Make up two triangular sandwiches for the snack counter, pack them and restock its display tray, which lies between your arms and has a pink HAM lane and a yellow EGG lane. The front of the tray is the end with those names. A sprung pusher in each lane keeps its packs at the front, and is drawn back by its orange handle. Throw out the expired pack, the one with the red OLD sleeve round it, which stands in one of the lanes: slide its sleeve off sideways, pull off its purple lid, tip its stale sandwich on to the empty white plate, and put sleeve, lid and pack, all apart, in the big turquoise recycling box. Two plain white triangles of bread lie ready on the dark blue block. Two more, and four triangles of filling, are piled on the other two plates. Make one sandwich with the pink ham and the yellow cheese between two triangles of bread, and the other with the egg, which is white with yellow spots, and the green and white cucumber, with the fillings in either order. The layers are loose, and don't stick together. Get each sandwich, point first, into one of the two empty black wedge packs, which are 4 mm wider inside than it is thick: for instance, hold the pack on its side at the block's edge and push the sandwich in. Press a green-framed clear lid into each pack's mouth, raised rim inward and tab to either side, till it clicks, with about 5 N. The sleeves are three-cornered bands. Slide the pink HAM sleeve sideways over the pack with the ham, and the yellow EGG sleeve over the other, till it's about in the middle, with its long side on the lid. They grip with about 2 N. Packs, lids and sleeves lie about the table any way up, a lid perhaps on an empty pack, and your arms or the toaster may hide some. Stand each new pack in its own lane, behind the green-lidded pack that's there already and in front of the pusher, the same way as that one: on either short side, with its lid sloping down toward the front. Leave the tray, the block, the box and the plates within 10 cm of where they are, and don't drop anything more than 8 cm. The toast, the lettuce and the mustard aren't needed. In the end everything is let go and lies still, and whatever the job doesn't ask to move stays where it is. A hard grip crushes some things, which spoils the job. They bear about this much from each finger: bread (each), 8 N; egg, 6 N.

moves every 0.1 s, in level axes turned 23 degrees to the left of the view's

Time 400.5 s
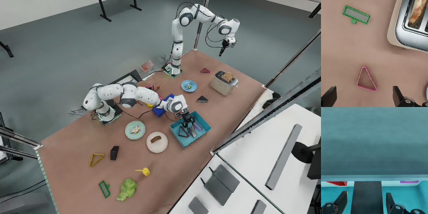C544 R542745418514571431599496516061e429654502 L716684566499600501418500443084e616593627

hold
R498499501
R498499501
hold
hold
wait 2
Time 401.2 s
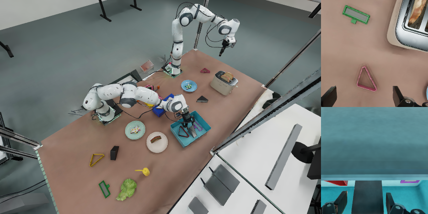C544 R542745418514571431599496516061e429654502 L716684566499600501418500443084e616593627

R499497499
R500493499
R500479500
R500466500
R499449501
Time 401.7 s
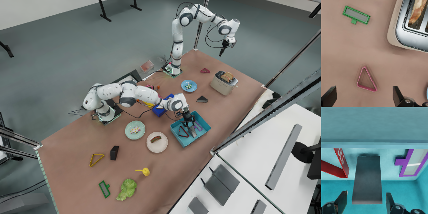C544 R543739418514570430599497516061e429651503 L716684565499600501418500443084e616593627

R498437501
R496431502
R495431504503501500500
R495444505504502500500
R495456505505502500500
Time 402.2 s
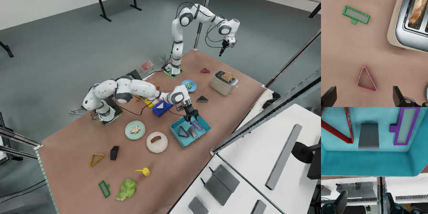C544 R543712417514568428599497516061e424639504 L716684565499600501418500443084e616593627

R496477505505501500500
R497492504505501500500
R498504503505501500500
R499508502505501499500
R499508502505501499500
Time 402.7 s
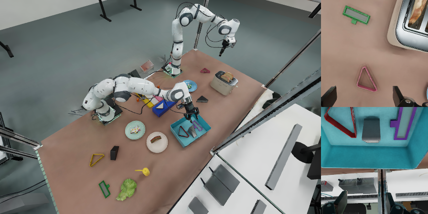C544 R542706418513568428599498516061e423635505 L716684565499600501418500443084e616593627

R500507502504501499500
R501506502504501499500
R501506502504501499500
R501504501504501499500
R502503499
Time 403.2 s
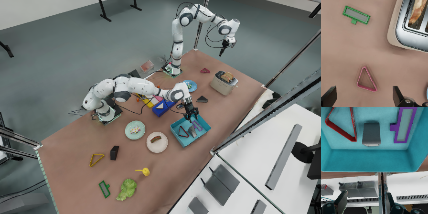C544 R541707419513571430599498515061e423635505 L716684565499600501418500443084e616593627

R502501498
R503500498
R504499498
R504499499
R504499499
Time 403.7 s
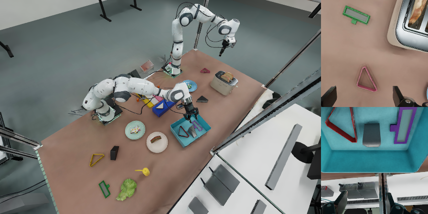C544 R541707418513571431599497515061e423635505 L716684565499600501418500443084e616593627

R503501499
R503502499
R503502500
R503502500
R502502500
R502502500
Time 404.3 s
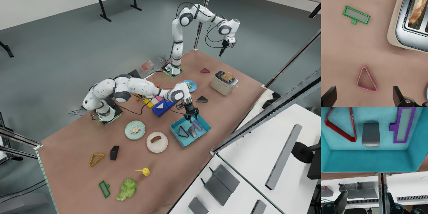C544 R542707418513571431599497515061e423635505 L716684565499600501418500443084e616593627

hold
hold
hold
hold
hold
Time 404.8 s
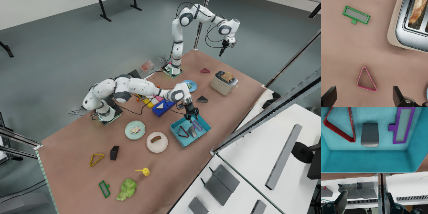C544 R542708418513571431599497515061e423636505 L716684565499600501418500443084e616593627

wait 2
L492495494500498500500
L485490488500497500500
L467478475500495500500
L450467463500493500500
L435456455500492501500
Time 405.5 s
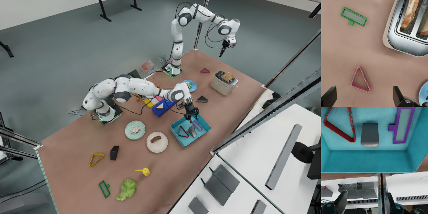C544 R542708418513571431599497515061e423636505 L709680558500600501421501438084e613592628

L428449451500491501500
L426449450499490501500
L427453449499490501500
L426465448500489502500
L425476446500489502500
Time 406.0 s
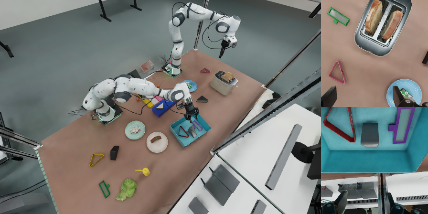C544 R542708418513571431599497515061e423636505 L682664539502600500430502428084e604592631

L424487444500489503500
L423493443500489503500
L425505445500489503500
L429514446501489503500
L437534449501490503500
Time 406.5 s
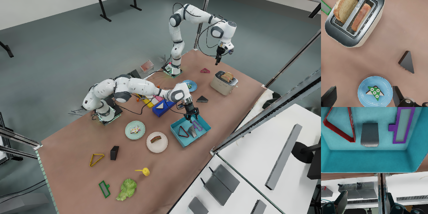C544 R542708418513571431599497515061e423636505 L657663522503600500440502420084e601592630

L445551450500491504500
L451568454500492504500
L454579459500493504500
L458585464501494504500
L462587469501495503500
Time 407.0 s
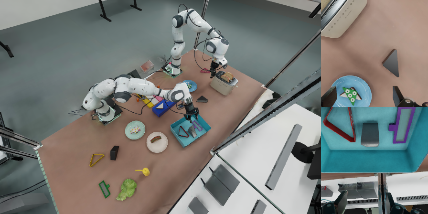C544 R542708418513571431599497515061e423636505 L636689505501600500450500414084e606593619

L467589472501495502500
L471590474501496501500
L472591475501496500500
L472592475501496500500
L474583476501497501500
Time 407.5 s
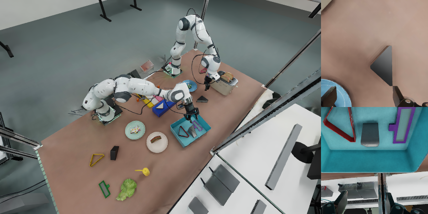C544 R542708418513571431599497515061e423636505 L626722497500600500455500410084e615597603

L476575478501498501500
L484553482
L491534485
L497515487
L500504489
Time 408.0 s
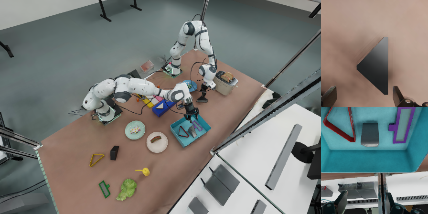C544 R542708418513571431599497515061e423636505 L620740494498600501457500410084e622603591

L502499491
L501499493
L501500494
L501501495
L500501495
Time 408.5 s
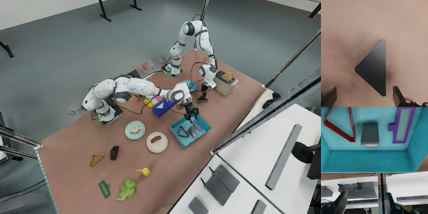C544 R542708418513571431599497515061e423636505 L620739493499600500457499410084e622604590

L500502497
L500503498
L500503500
hold
hold
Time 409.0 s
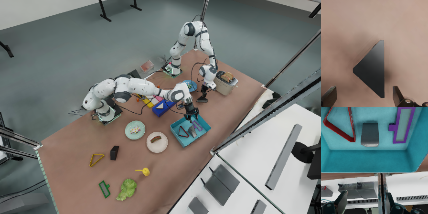C544 R542708418513571431599497515061e423636505 L620740492499600500457500410084e622604589

hold
L500498501
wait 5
L501502500
L502506499
L505515497500499500500
L507524494
L509532492
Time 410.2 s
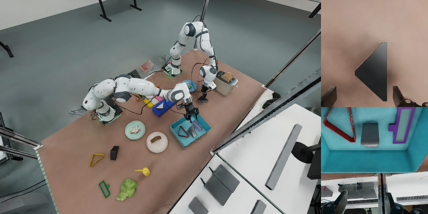C544 R542708418513571431599497515061e423636505 L622742492500600502457502410084e623605588

L508536488
L506532487
L504526487
L502517489
L500510491
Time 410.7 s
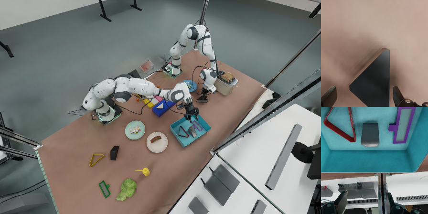C544 R542708418513571431599497515061e423636505 L624751491500600503457502410084e626610582

L500508492
L499508494
L500510495
L500512495
L500512496
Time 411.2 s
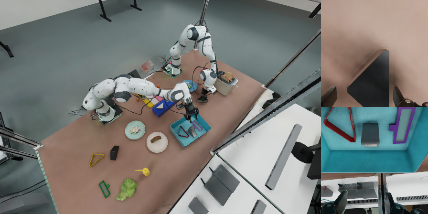C544 R542708418513571431599497515061e423636505 L624753490500600503457502410084e626611581

L500511496
L500508496
L500506496
L500505496
L500504495
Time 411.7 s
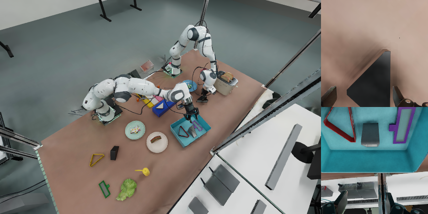C544 R542708418513571431599497515061e423636505 L624754490500600502457502410084e627612580

L500504495
L500504497
L499504498
L499502499
L500501500
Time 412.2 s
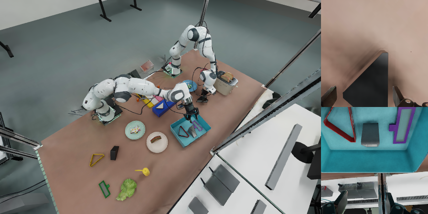C544 R542708418513571431599497515061e423636505 L624755489499600501457500410084e627612579

hold
hold
hold
L500499500500500500460
L500499500500500500460
L500499500500500500460
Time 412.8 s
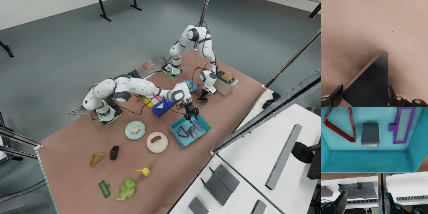C544 R542708418513571431599497515061e423636505 L624755489499600501458500409067e627612579

L500499500500500500460
L500499500500500500460
L500499500500500500460
L500499500500500500460
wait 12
R496497510503501499509 L500493501
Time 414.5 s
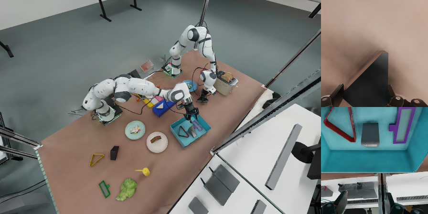C544 R542708418513571431599497515061e423635505 L624755489499600501458500409066e627612579

R492495520505501497509 L500487501
R482489543512503495509 L498473501
R473485563518504493500 L496461503501499501490
R463480582524505491500 L481453505506494505490
R456476591527506490500 L468449507510489508490
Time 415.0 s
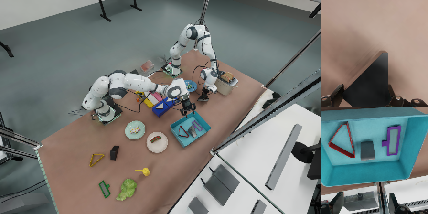C544 R538703434517579442599487510070e416624508 L622746488499600502460502408066e625609582

R450475595528506490500 L445451508516482514490
R448477596528506490500 L428456507520476518490
R448478595527506490500 L414461505523472522490
R449479594527507490500 L407465502525470524490
R453480586525506491500 L404468499526469525490
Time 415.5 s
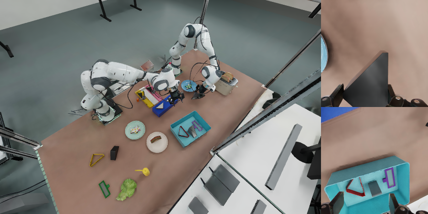C544 R524694468525592471596472494070e396603518 L595728493474594523489521403066e621608583

R457480578522505492500 L404471496527468526490
R467484557516503494500 L404472495527468526490
R476487540511501495500 L405471494527468526490
R487492522506500496500 L405468495527468526490
R496495511504499497500 L405465495527468526490
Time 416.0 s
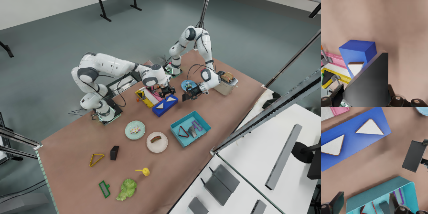C544 R513690486529594484594468484070e384595531 L560717493438571532517552416066e620612577

R501496505503499498500 L406463496527468526490
R505496504503498498500 L407462497527468525490
R506495504503498498500 L415467498525470523490
R507494505502498498500 L423472499523472520490
R506495504502498498500 L444482499517479515490
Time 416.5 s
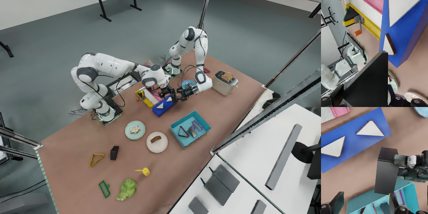C544 R513690487530594486593468484070e383595531 L527703493411540522523580445066e618613576

R505495503 L463488499512484510490
R503496501 L483493497507489506490
R502497499 L494496495504492503490
R501497499 L500497495502494502490
R501498500 L501497496501495502490
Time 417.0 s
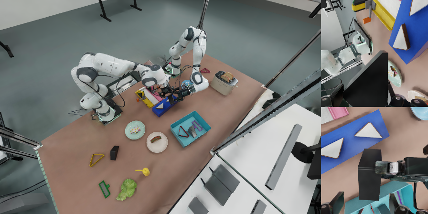C544 R514689487532594487593467485070e383595531 L520701493408534517523586453066e617613576

L501497496501496502490
L501497497501496502490
L501498498500497501490
L502498499
L501498500
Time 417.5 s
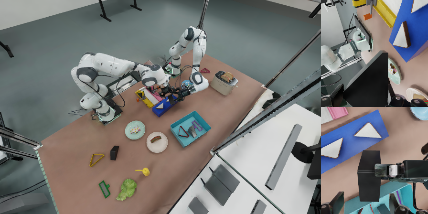C544 R514689487532594487593466485070e383595531 L520701492407533515523586455066e617613576

L501498501
L501498501
hold
hold
hold
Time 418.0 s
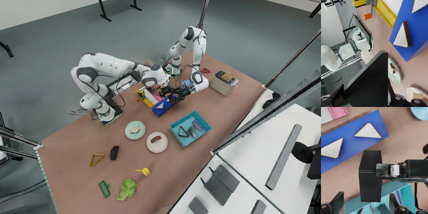C544 R514689487532594487593467485070e383595531 L520700492407533514524586455066e617612577

hold
hold
hold
hold
R503506499
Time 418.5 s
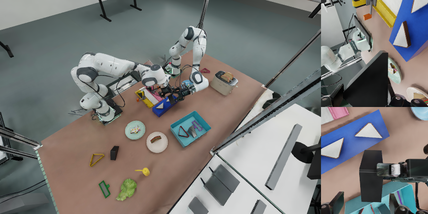C544 R513689488531594487593467485070e383595531 L520701492407533514523586455066e617612577

R506511498
R511523497
R516534495500499499500
R519538494
R522538492
R519529493
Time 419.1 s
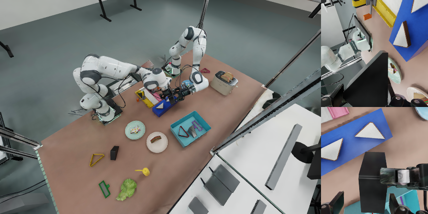C544 R515698487531595489594468485070e387597527 L520701492407533514523586454066e617612577

R516519493498500497500
R513510494498500497500
R511505494497500498500
R509504494497500498500
R509504495497500498500
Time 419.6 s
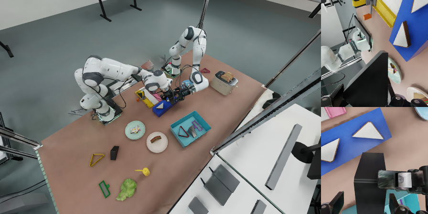C544 R517700487532594490593467485070e389598524 L520701492407533514523586454066e617612577

R508505495497500499500
R507506496
R506505497499500499460
R504503498499500499460
R502501498500500499460
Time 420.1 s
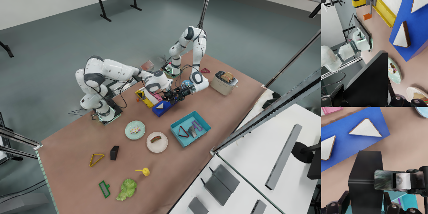C544 R519702486533594488593466486049e390599523 L520701492407533514523586455066e617612577

R500499499500500500460
R499498500500500500460
R499498500500500500460
R499498500500500500460
R499498500
R499498500
R499498500
R499498500
R499498500
R499498500
R499498500
R499498500
R499498500
R499498500
R499498500
R499498500
R499498500
R499498500
R499498500
R499498500
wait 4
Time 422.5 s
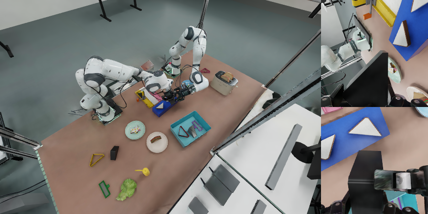C544 R519702485533594488593466486045e390599523 L520700492407533514523586454066e617612577

hold
L499501501501500500518
L499501501501500500518
L500501501501500500518
L500501501501500500514
